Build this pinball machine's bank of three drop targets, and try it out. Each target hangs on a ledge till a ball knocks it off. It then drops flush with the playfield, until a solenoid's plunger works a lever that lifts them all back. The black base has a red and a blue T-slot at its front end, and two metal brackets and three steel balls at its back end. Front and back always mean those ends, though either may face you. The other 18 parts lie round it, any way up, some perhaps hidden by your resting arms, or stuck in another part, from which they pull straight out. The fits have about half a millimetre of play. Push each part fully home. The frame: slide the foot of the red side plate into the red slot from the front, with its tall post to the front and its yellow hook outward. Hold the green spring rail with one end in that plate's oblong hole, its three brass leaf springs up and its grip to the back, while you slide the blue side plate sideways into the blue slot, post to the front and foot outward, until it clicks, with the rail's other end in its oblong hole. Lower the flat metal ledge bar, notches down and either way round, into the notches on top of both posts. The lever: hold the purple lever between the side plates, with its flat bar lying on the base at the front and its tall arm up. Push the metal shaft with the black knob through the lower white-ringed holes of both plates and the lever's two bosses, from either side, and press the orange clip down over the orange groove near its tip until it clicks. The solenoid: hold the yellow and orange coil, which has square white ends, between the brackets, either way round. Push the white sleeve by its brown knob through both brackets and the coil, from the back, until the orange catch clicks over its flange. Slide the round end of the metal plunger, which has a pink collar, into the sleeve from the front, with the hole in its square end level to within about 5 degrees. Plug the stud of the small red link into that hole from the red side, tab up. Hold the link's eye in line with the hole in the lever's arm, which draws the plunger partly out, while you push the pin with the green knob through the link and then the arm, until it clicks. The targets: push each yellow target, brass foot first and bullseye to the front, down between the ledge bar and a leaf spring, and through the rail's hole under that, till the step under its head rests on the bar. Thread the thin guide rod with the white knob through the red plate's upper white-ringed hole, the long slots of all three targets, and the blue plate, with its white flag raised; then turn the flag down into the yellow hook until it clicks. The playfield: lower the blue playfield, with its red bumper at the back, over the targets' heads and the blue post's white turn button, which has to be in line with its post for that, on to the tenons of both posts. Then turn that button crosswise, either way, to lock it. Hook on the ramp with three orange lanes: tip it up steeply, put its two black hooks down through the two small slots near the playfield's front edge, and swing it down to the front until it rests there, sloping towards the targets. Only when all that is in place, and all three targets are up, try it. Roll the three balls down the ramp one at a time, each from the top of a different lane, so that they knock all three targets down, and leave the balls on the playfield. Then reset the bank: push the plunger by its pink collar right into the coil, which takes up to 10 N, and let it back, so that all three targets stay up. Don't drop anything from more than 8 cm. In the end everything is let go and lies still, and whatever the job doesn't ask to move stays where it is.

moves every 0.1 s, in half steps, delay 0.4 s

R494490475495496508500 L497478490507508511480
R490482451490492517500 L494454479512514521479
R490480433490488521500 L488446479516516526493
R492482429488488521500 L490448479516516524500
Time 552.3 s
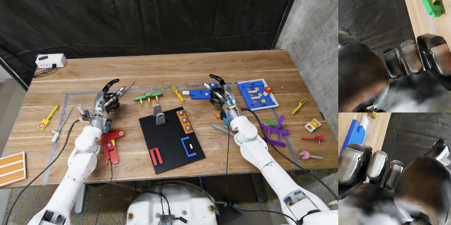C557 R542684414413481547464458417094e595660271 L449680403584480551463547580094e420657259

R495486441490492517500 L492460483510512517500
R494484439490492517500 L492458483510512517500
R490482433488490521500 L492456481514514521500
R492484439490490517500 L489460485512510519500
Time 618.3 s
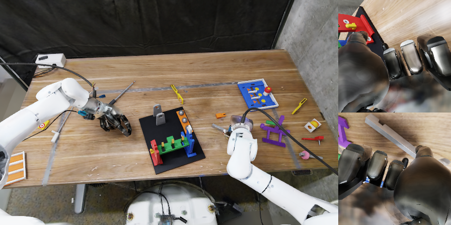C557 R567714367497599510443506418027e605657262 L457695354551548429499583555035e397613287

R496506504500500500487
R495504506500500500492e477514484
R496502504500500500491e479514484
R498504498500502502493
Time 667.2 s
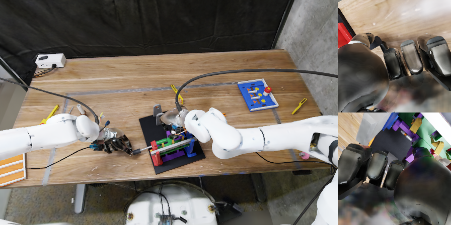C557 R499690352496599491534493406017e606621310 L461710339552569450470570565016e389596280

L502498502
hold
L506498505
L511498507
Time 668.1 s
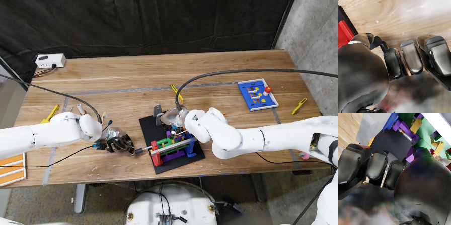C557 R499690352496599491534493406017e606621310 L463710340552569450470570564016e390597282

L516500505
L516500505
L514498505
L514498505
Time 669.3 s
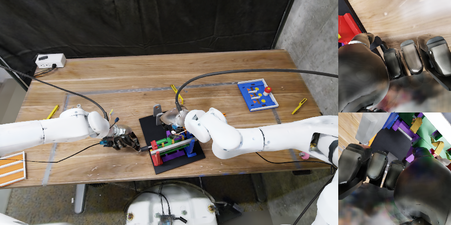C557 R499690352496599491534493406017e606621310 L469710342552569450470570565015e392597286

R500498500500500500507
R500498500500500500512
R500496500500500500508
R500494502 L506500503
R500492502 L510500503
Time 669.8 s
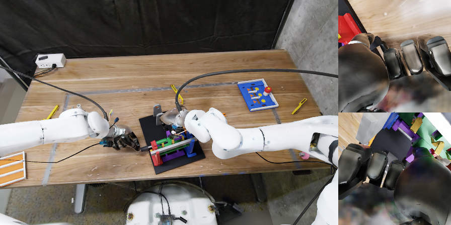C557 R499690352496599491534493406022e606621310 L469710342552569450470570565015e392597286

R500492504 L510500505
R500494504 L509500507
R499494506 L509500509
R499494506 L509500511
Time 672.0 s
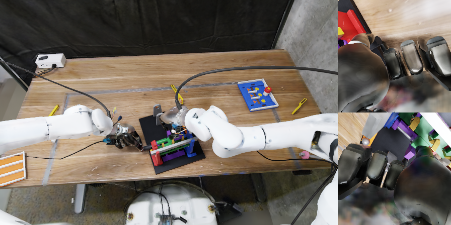C557 R499687351496599490534492406028e606620311 L471710344552568448470571563015e394598289

R501492510 L503498510
R501494510 L499498508
R501494510 L499498506
R501494510 L499498506
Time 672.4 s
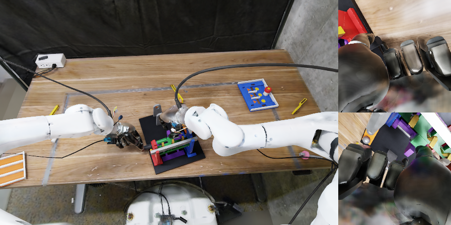C557 R499685351496599490535492407028e606619311 L472710344552568448470571563015e395598289

R501494508 L499498506
R501496506 L499498506
L499498506
L499498506
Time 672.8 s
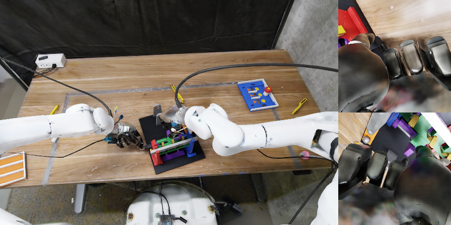C557 R499685351496599490534492406028e606619311 L472710345552568448470572563015e395598290

L499498506
L499498506
R501478506 L499498508
R503456510 L499498510
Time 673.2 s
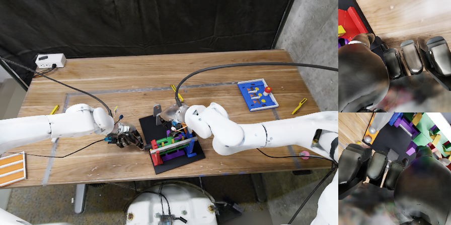C557 R499684352496599490534492406028e606618312 L472710345552568448470572563015e395598290

R513444531502500496500 L499498510
R522448548505500492500 L499496510
R521460550507502493500 L499496512
R525478553507502493513 L499496510
R533492557505502490513 L499496510
R536496562505502488506 L499498510
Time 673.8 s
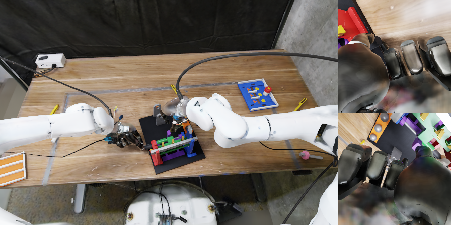C557 R502676357499600491534491406028e607613313 L472710345552567448470572563015e395598290

R539498560505502488500 L499498510
R541504560505502488500 L499496510
R541508558505502488500 L499496510
R543512554505502486500 L499496510
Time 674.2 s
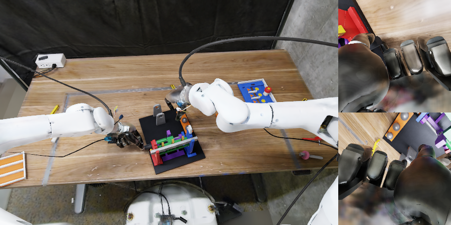C557 R509673369506600495532493406039e607608314 L472710345552567448470572563015e395598290

R547516553507502485500 L499496510
R548518547505502484500 L499496510
R551524539505502484500 L499496510
R555526535507504485500 L499496510
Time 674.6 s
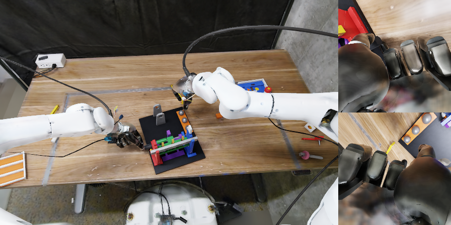C557 R516674380513599499531494405039e608606315 L472710345552567448470572563015e395598290

R556530529505502484500 L499496510
R559536517506502482500 L499496510
R562540508508502483500 L499496510
R558542499505502484500 L499496510
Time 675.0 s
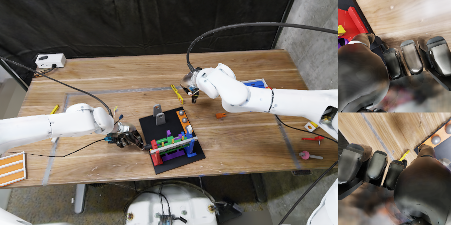C557 R526677389524597504528497404039e608605315 L472710345552567448470572563015e395598290

R557548491503504484500 L499496510
R557552487505504484500 L499496510
R554554483503502484500 L499496510
R546560480501502488500 L499496510
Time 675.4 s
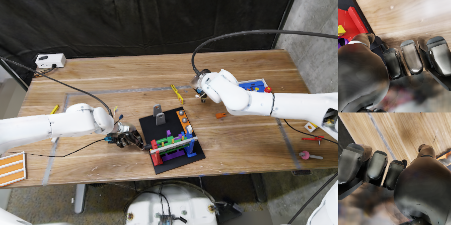C557 R538683392535593509527499404039e610606313 L472710345552567448470572563015e395598290

R536556483501502490500e505530484 L499496510
R530552483501500492500 L499496510
R524546484501500494500 L499496510
R515528491 L499496510
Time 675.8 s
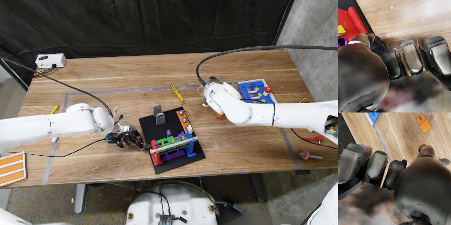C557 R549693391545589512524501403039e611610311 L472710345552567448470572563015e395598290

R511524493 L499496510
R506520499 L499496510
R510524497 L499496510
R511522495 L499496510
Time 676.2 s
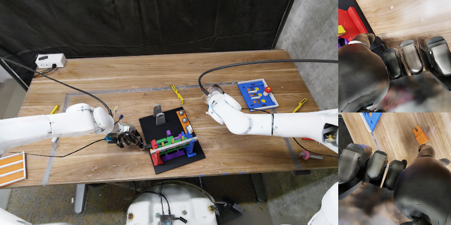C557 R553700389548587512524501403039e612613309 L472710345552567448470572563015e395598290

R509522493 L499496510
R509520495 L499496510
R509520495 L499496510
R507518495 L499498510
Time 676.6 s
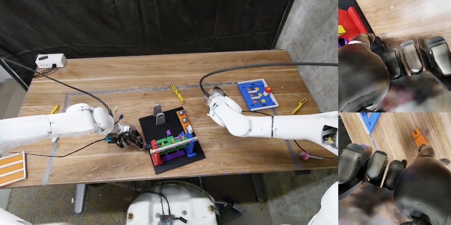C557 R554703389548587513524501403039e612614308 L472710345552567448470572563015e395598290

R505514494 L499496510
R503508494 L499496510
R501506494 L499496510
R501506494 L499496510
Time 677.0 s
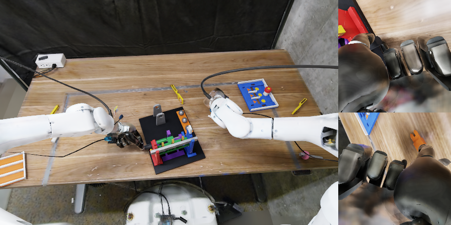C557 R555705390548587513524501403039e612615308 L472710345552567448470572563015e395598290

R499506494 L499496510
R498506496 L499496510
R498504496 L499496510
L499496510
L499496510
L499496510
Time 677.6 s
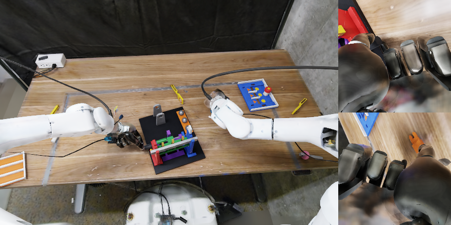C557 R556706389548587512524501403039e612615308 L472710345552567448470572563015e395598290

L499496510
R508516503 L499496510
R514530503 L499496510
R514530499 L499496510
R512524499 L499496510
R510520501 L499496510
R510518501 L499496510
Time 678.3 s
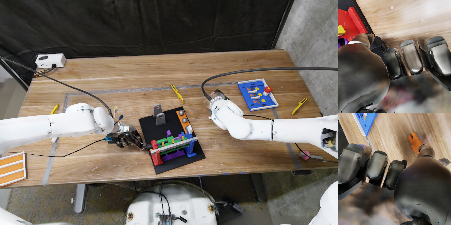C557 R557709389548587513524501403039e612616307 L472710345552567448470572563015e395598290

R508516501 L499496510
R508516501 L499496510
R506514501 L499496510
R502512500500500500489 L499496510
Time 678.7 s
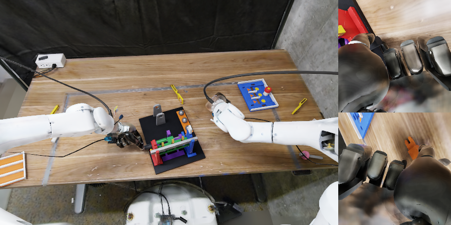C557 R559713390548587512524501403039e612618307 L472710345552567448470572563015e395598290

R498508502500500500489 L499496510
R496506502500500500486 L499496510
R496504502500500500490 L499496510
R498502502500500500478 L499496510
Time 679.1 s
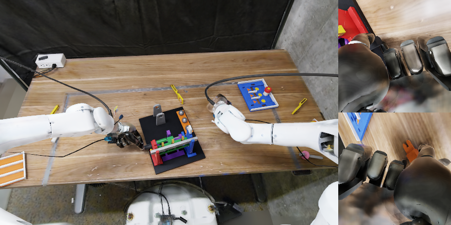C557 R560715390548587512524501403033e612619306 L472710345552567448470572563015e395598290

R498502500500500500482 L499496510
R500502500500500500483 L499496510
R500502500500500500483 L499496510
R500502500500500500483 L499496510
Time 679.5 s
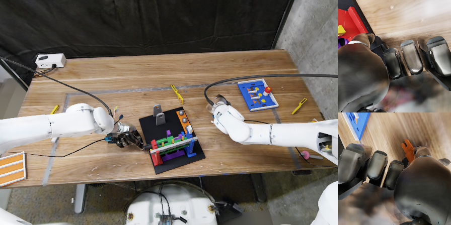C557 R560716390548587513524501403020e611619306 L472710345552567448470572563015e395598290

L499496510
L499496510
L499496510
L499496510
L499496510
L499496510
L499496510
L499496510
R498476498 L497496512
R496452498 L497496514
R486438499499500514490 L497496516
R478440494495500528490 L495494516
R477444488493500533490 L495494516
R475450488493502533490 L497494516
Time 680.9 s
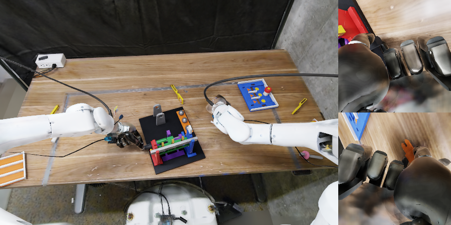C557 R558712388546588511524499403020e614617305 L472710345552567447470572563015e395598290

R473452485493502533490 L497496514
R473456483491500535490 L497496514
R475460484491500535490 L497496512
R477460486493502533490 L497496512
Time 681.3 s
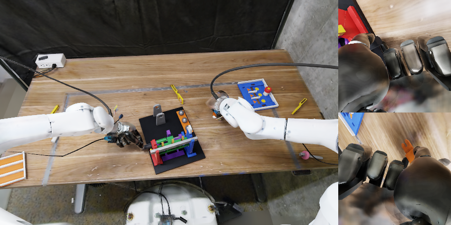C557 R553704385528596506525499403020e620612301 L472710345552567447470572563015e395598290

R475464484493502533490 L497496512
R474466481491500535490 L497496512
R476470482491500535490 L497496512
R479472484491502533490 L497496512
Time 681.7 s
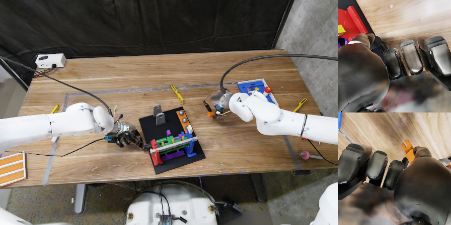C557 R545697380502600498525497403020e626608295 L472710345552567447470572563015e395598290

R480478482491502533490 L497496512
R475480484491502533490 L497496512
R478484482491500533490 L497496512
R476486482491500533490 L497496512
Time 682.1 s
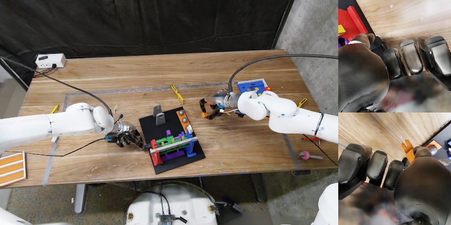C557 R538692375476597490527497404020e629605290 L472710345552567447470572563015e395598290

R478490480489502533490 L497496512
R474494478489502535490 L497496512
R474498478489500533490 L497496512
R472502475489500533490 L497496512
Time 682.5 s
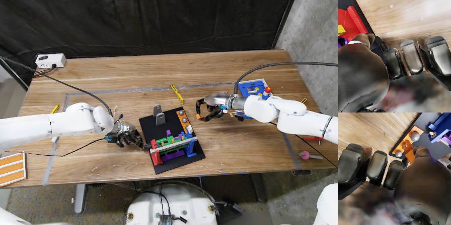C557 R531688370453587483528497404020e631606287 L472710345552567447470572563015e395598290

R468500475489500535490 L497496512
R468504473487498535490 L497496512
R481506484492500519490e490532499 L497496512
R487518489495500514490e490534499 L497496512
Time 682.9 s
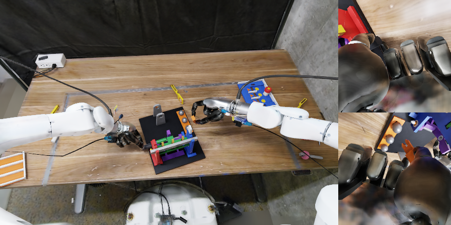C557 R524685365430568477529497404019e630610286 L472710345552567447470572563015e395598290

R487516491497500516490 L497496512
R487520491495500514490 L497496512
R492518495497500508490 L497496512
R496516500 L497496512
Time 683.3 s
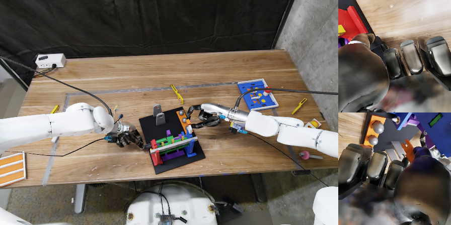C557 R520687362421555473530496405019e627616287 L472710345552567447470572563015e395598290

R498516500 L497496512
R498514500 L497496512
R498514500 L497496512
R500512500 L497496512
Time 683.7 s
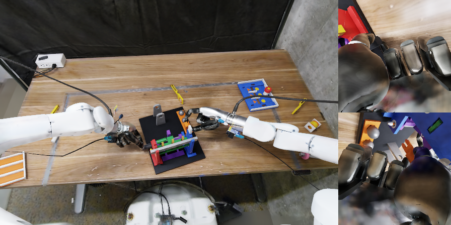C557 R519690361418550472530496405019e625620288 L472710345552567447470572563015e395598290

R500508500 L497496512
L497496512
L497496512
L497496512
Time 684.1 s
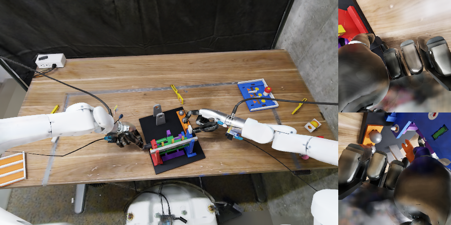C557 R519693361418550472530496405019e624622289 L472710345552567447470572563015e395598290

L497496512
L497496512
L497496512
L497496512
R500504502 L497496512
R502510502 L497496512
R502514502500500498490 L497496512
R502518500 L497496512
R502512500 L497496512
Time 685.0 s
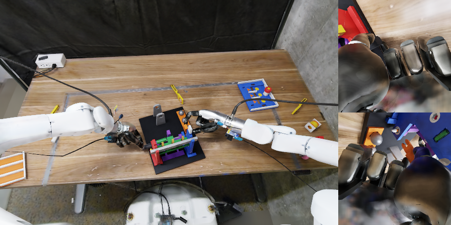C557 R519694361418550472530496405019e624623289 L472710345552567447470572563015e395598290

R502506498 L497496512
L497496512
L497496512
L497496512
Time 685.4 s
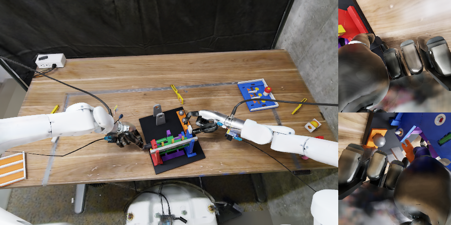C557 R519696361418551472530496405019e623624289 L472710345552567447470572563015e395598290

L497496512
L497496512
L497496512
L497496512
R498506500 L497496512
R498512498 L497496512
R496514498 L497496512
R494514497 L497496512
R494510499 L497496512
R496512500 L497496512
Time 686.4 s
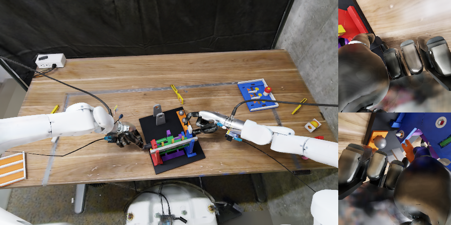C557 R519697361418551472530496405019e623624289 L472710345552567447470572563015e395598290

R498514500 L497496512
R498512500 L497496512
R498512500 L497496512
R500512500 L497496512
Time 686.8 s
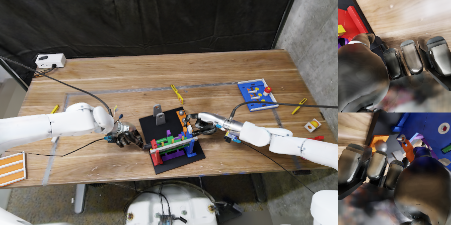C557 R518699361418551472530496405019e622626290 L472710345552567447470572563015e395598290

R500510500 L497496512
R500510500 L497496512
R500510500 L497496512
R500512500 L497496512
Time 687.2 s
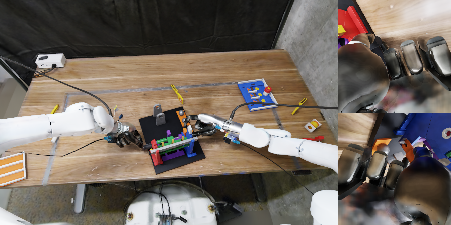C557 R519702361418551472530496405019e621627290 L472710345552567447470572563015e395598290

R500512500 L497496512
R500506500 L497496512
R500504500 L497496512
R500504500 L497496512
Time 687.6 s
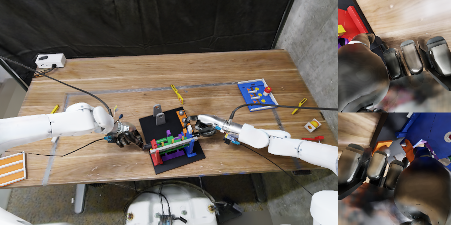C557 R519703361418551472530496405019e620628290 L472710345552567447470572563015e395598290

L497496512
L497496512
L497496512
L497496512
L497496512
R500504500498500498514 L499498508502500500514
R498504500498500498509 L500500502500500500509
R498504500500500498506 L502502500500500500505
R498500500500500500511 L503502494500500500511
R498498500500500500511 L503502494500500500511
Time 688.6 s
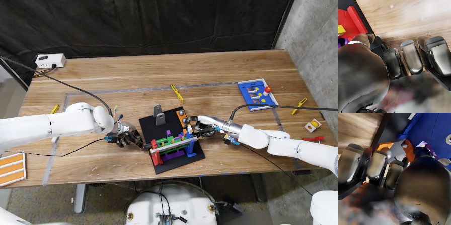C557 R518704361418551472530496405019e619629291 L472710345552567447470572563015e395598290

R498498500500500500506 L501502494498500500506
L499502494
L501502494
L501500494
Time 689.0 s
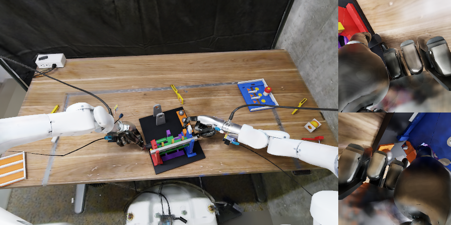C557 R518705361419551472530496405033e619629291 L472710346552568448470571563029e396598290

R506498503 L494498495498500500511
R510498503 L490494497500500500511
R512498505 L488492501500500500506
R508498505 L494496499
R504498502
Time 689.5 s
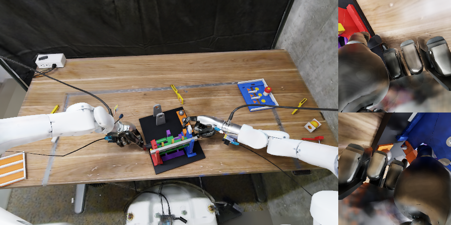C557 R518705360419551472530496405034e619629291 L472710345552567447470572562035e395598290

hold
hold
hold
hold
